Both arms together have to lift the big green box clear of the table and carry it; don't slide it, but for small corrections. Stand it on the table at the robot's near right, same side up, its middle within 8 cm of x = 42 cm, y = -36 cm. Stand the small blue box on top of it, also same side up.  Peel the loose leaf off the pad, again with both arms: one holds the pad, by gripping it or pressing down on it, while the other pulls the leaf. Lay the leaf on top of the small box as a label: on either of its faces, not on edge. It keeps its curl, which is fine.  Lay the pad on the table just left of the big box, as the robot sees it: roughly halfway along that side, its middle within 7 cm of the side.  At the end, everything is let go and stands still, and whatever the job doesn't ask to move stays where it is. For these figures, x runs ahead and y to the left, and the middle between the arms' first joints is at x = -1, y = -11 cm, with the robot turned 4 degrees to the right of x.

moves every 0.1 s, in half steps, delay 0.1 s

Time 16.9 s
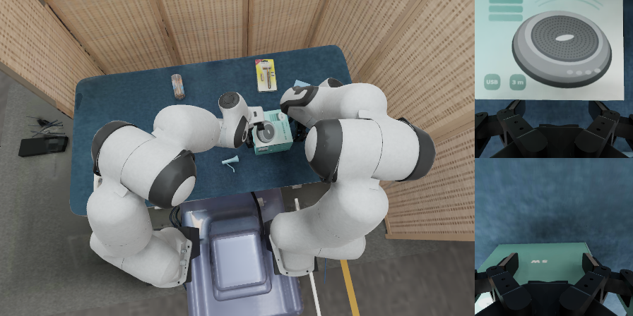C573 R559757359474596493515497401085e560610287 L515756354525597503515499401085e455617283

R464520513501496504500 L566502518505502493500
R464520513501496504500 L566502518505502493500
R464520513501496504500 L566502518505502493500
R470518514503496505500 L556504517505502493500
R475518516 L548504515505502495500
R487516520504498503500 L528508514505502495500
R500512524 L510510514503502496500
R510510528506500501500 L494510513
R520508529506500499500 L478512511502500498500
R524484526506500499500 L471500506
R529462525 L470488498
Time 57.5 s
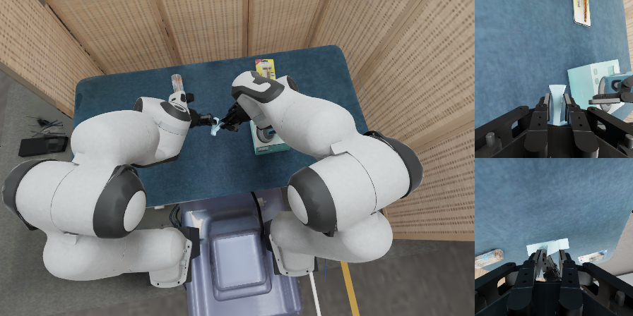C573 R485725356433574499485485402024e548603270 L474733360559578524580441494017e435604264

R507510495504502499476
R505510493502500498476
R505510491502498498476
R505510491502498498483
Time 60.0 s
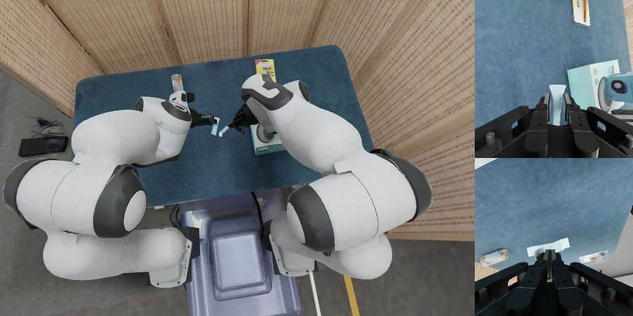C573 R493722352433574502483487402001e547601261 L475733360559578524581441494017e435604264

R525476484 L496500497
R520480487 L496500497
R518484489 L496500497
R514486490
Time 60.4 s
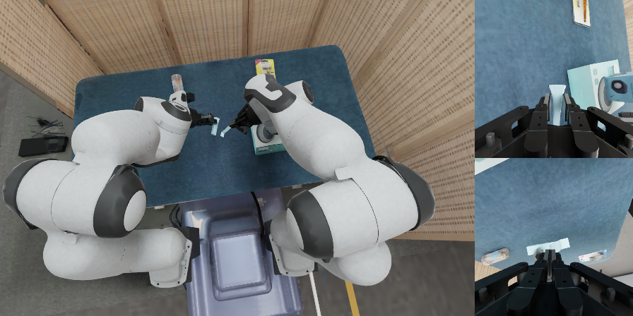C573 R494721351432574503482487402001e547601258 L474733360558578524581441494017e435604264

R511488492
R511488492
R511488492
R509490495
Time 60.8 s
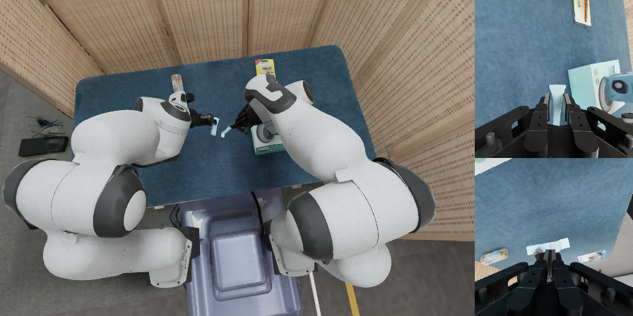C573 R495720351432574502483487402001e547601258 L474733360558578524581441494017e435604264

R507492497
R502496498
hold
hold
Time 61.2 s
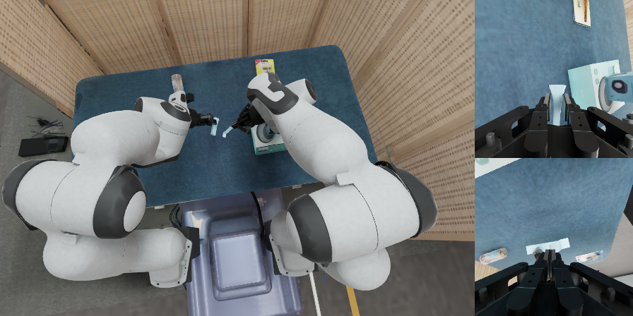C573 R496719350432574501485487402001e547601256 L474733360558578524581441494017e435604264

hold
hold
R507498505495500493499 L508504499502508502490
R519496511490498488499 L512508498503514505490
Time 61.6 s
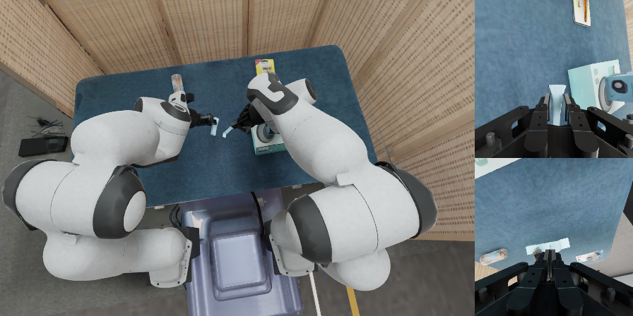C573 R496719350433574500484486402001e547601256 L474733360558578524581441494017e435604264

R537486524481494479499 L525516496509526509490
R551476540476494472499 L537524493512538514490
R559472553470494469499 L548532493513544518490
R559474562468494469499 L553538496513546520490
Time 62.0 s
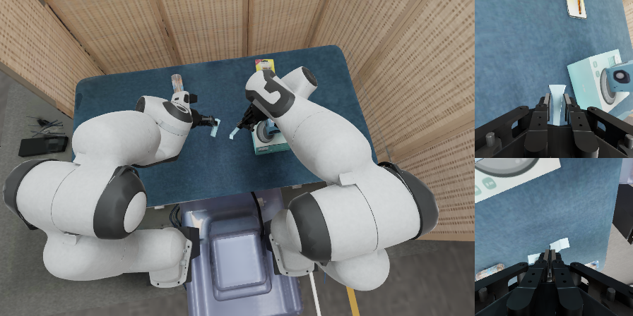C573 R503718350444582491485479403001e548601257 L476734358557579520582446480017e435604264

R559478564466492469499 L552542502515546520490
R557482565464492468499 L551544508515546520490
R555484567464492468499 L551546510517548521490
R552486569464492470499 L551546512517548519490
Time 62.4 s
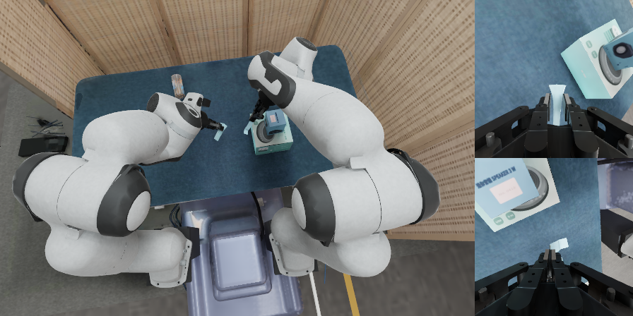C573 R515713355463589475482467407001e551602265 L482737356553584513579456457017e437605266

R550486570464492470499 L553546512517546519490
R550486570462492470499 L553546512517546519490
R550492572462490470499 L555544512517546519490
R548498572462490470499 L555544510517546519490
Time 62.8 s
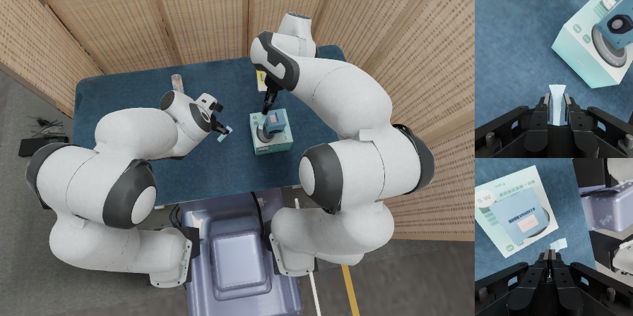C573 R527709360482589458478454414001e555606278 L487742354547588508569468435017e439607270

R544514569462490468499 L555544510517546519490
R542528567462490468499 L555544510517546519490
R530544559468492473499 L555546512517546519490
R519556551471492477499 L555546512519546519490
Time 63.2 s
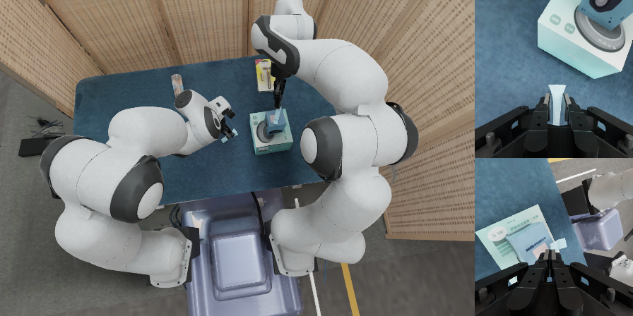C573 R539709365502581442471444422001e558614294 L493746353540592505554481418017e442609274

R500554540480494487499 L553550514520546517490
R489546533489496494499 L548552515518548517490
R480530527494498501499 L544556517516542517490
R478518523 L541558520514538514490
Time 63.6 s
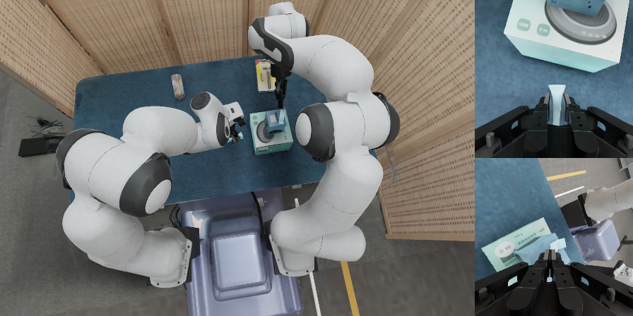C573 R543715368510574434467440427001e559622304 L499750352533594504536491407017e445611277

R479510521 L539558520511526510490
R479508521 L537556522507514505490
R479510519 L531550521506508503490
R479512519 L527544522
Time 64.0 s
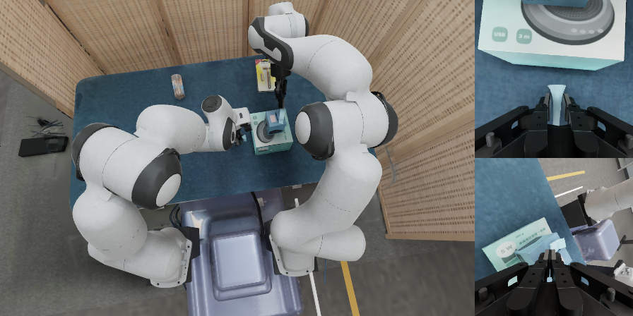C573 R543716369510574433466439428001e558623305 L503756352528596504522498402017e449614281

R480512515 L523540522
R486510510 L521538519
R493506505 L519532519
L518534517
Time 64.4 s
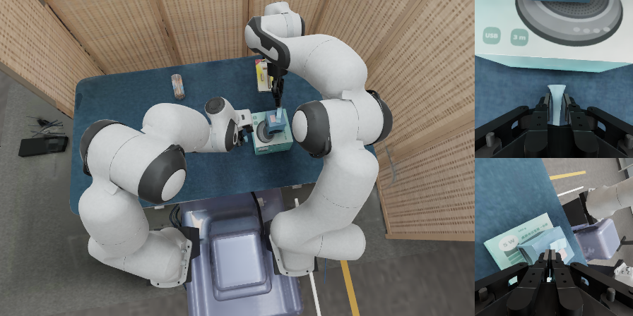C573 R540717371510574433468439428001e558625307 L505760353527596504520499402017e450617284

R502496500 L518534517
R500494498 L516534517
R498496498 L516532517
R497496495 L516526515
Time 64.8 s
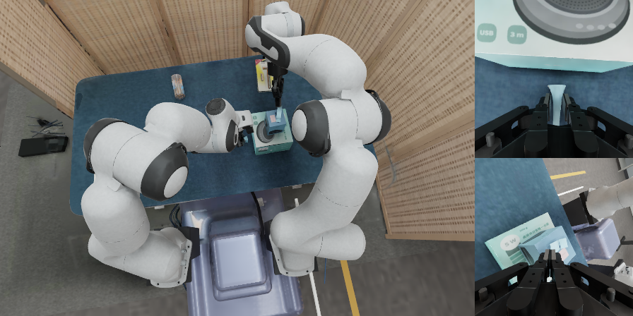C573 R540717372510574433468439428001e558626308 L505762353527596504520499402017e451618286

R497498495 L516522515
R499498496 L516520515
R499498496 L516518515
R501498496 L516518515
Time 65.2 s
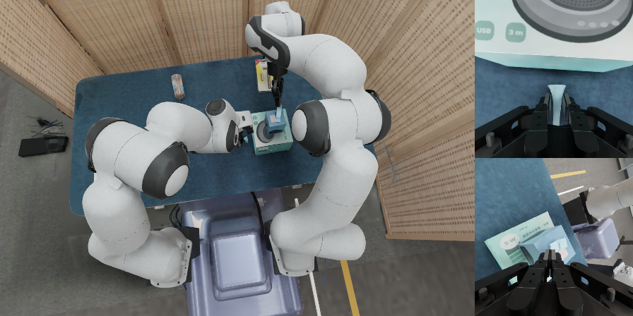C573 R540717372509574433469438428001e558626308 L505763354527596504520499402017e451619286

R501498496 L514518512
R501498496 L509514509
R501498496 L503508507
R503498496
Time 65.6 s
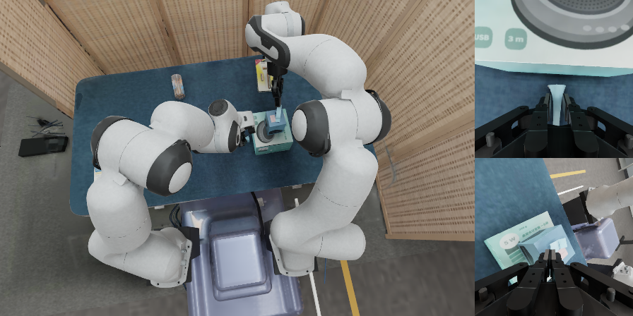C573 R540717372509574433469438428001e558626308 L507764355527596505520500402017e452620288

R503500496
R503500496 L498502498
R503502496 L498502498
R503502496 L496502497
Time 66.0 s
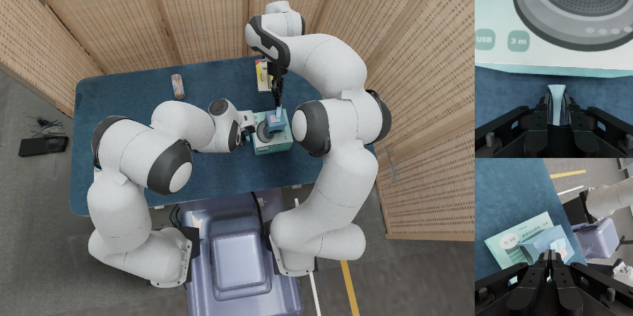C573 R540717371509574433469438428001e557626308 L507765355527596506520500402017e452621288

L496502497
L496502497
L496502497
L496502497
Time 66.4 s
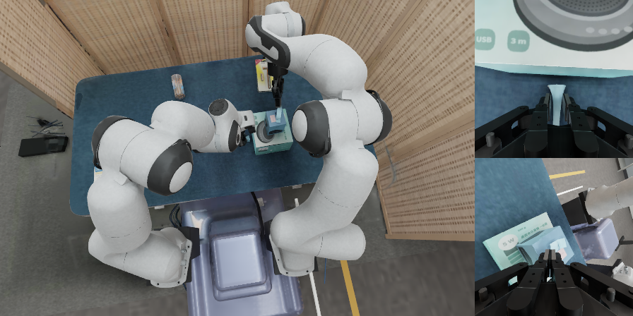C573 R540717371509573433469438428001e558625308 L507765355527596506520500402017e452621288

L496502497
L496502497
L496502497
L498502498
L498502498
L498502498
R498502502502500500523 L498502498498498500525
R498502502502500500523 L498502498498498500525
R498502502502500500520 L498502498498498500525
R498502502500500500512 L500498498500500500516
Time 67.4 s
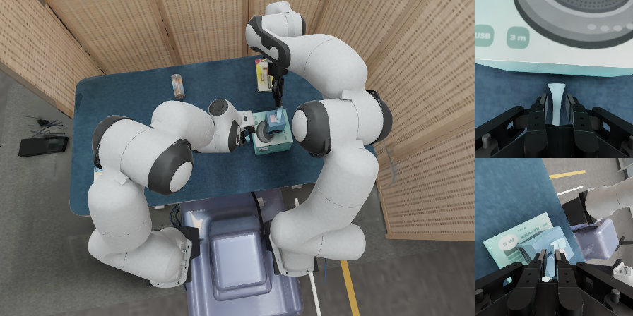C573 R540717371509574433469438428016e558625308 L507766355527596505520499402030e452621289

L506490501500500498507
L506486503
L506486503
L506486501
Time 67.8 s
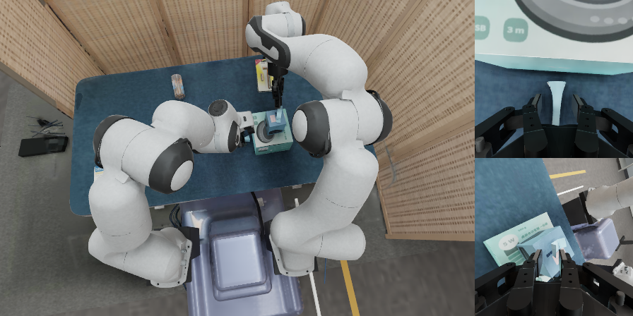C573 R540717371509574433469438428024e558625307 L506766355527596505521499402042e452622289

L504488499
L503490496
L501492496
L499496496
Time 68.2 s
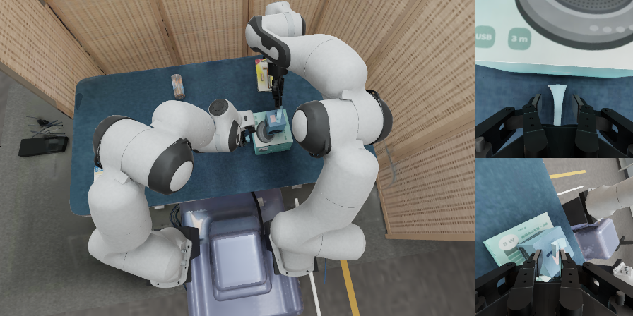C573 R540717371509574433469438428024e558625307 L507765356527596506520500402042e452621289

R499494508 L493490493
R498486514 L491482493
R496468528 L485462490
R494452542 L480444487
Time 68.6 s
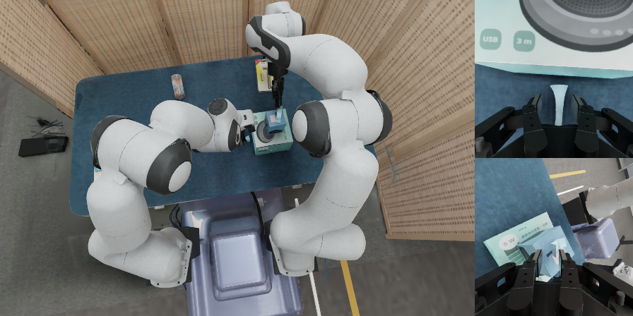C573 R540717371509574433469439428024e557625308 L507764356528596506521500402042e451620288

R493420549 L462414482
R492398555 L445390478
R493418545 L445404476
R497446534 L453430475
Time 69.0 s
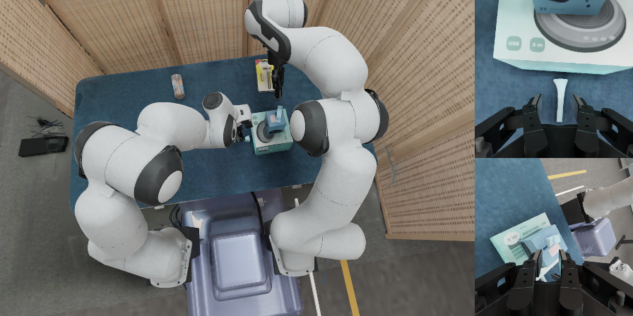C573 R539708376509575434469439427024e557626309 L504755357528596506521500402042e449615282

R501476522 L465458475
R504492515 L477480476
R504494511494500497500 L481488479
R505492509 L482490483
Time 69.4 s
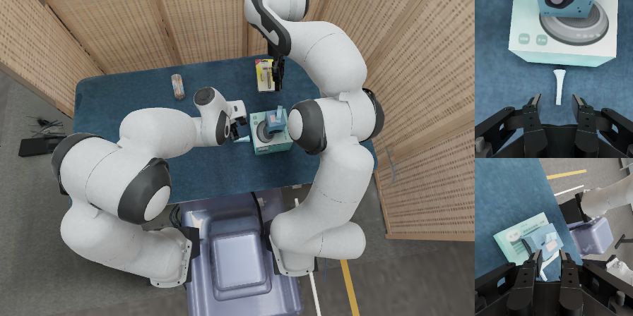C573 R538701379508575435469440426024e556628310 L498745355528596507522501402042e445609274

R505488509 L482488487
R505486507 L485488490
R505488507 L489492490
R505492505 L493496491
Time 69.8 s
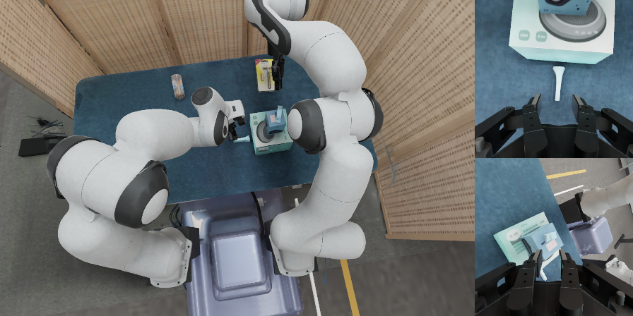C573 R538700380508575435469440427024e556629311 L497744354528596507522500403042e444608272

R505494505 L493498491
R507494505 L495500491
R507494505 L495500491
R505496507 L495498493
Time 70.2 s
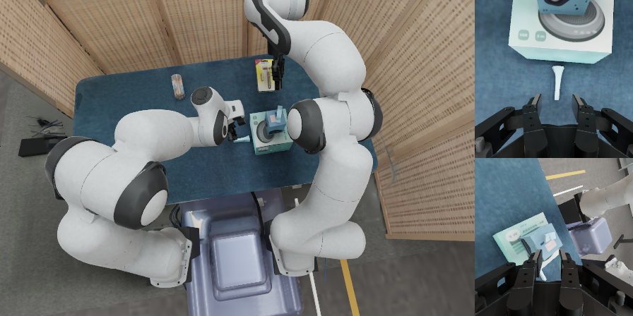C573 R538700379509575434469439427024e555629311 L497743354528596506522500402042e444608272

R505498507 L495498495
R503498507 L496498497
R503498505
hold
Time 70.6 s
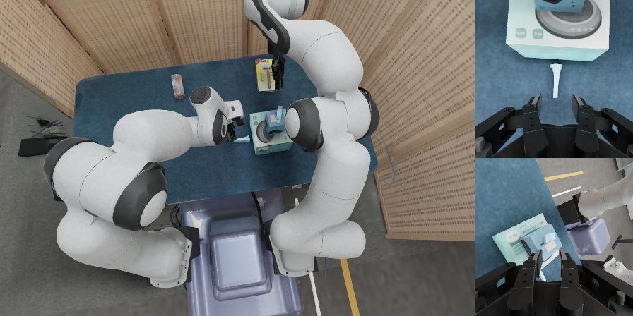C573 R539700380509574433468438428024e555631312 L496743353527596505520499402042e444608271

hold
hold
hold
hold
hold
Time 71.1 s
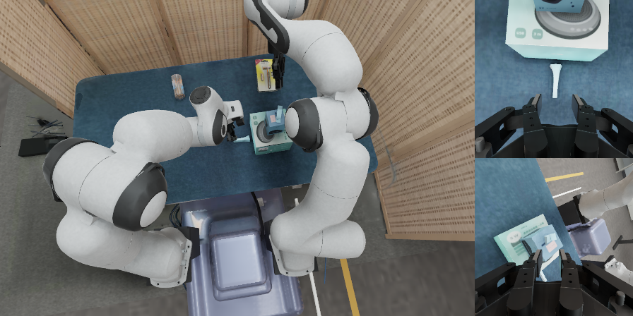C573 R539699381510574433468439428024e555631313 L496743353528596505520499402042e444608271

hold
hold
hold
hold
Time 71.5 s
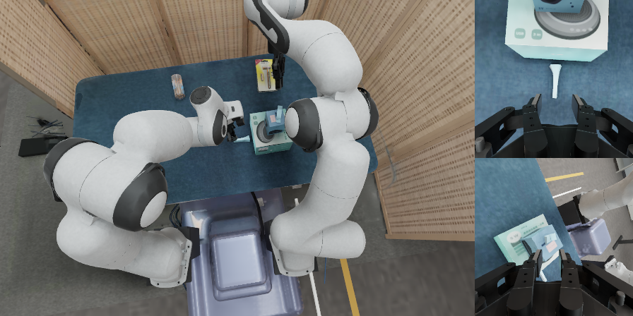C573 R539699381510574433468439428024e555631313 L496743353528596505520499402042e444608271

hold
hold
hold
hold
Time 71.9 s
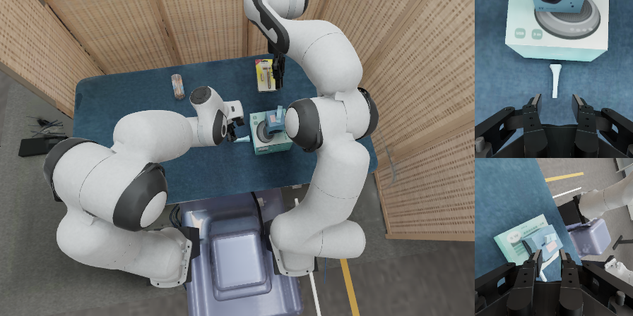C573 R539699381510574433468439428024e555631313 L496743353528596505520499402042e444608271

hold
hold
hold
hold
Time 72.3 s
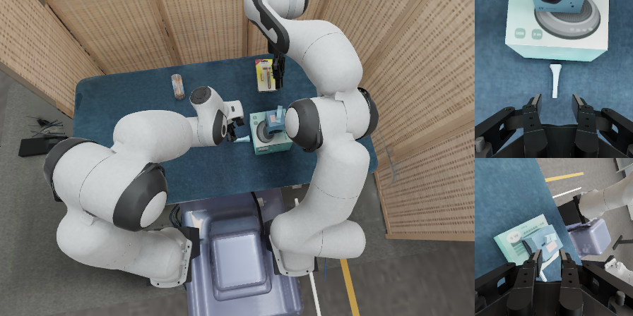C573 R539699381510574433468439428024e555631313 L496743353528596505520499402042e444608271

hold
hold
hold
hold
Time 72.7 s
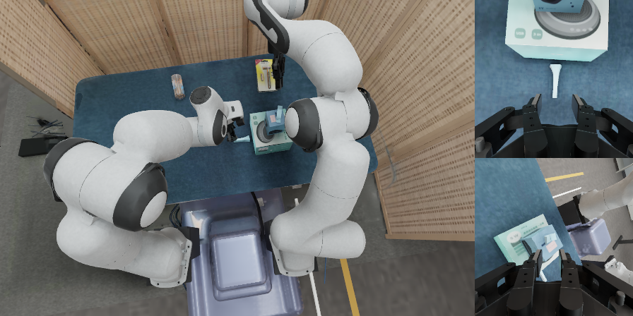C573 R539699381510574433468439428024e555631313 L496743353528596505520499402042e444608271

done
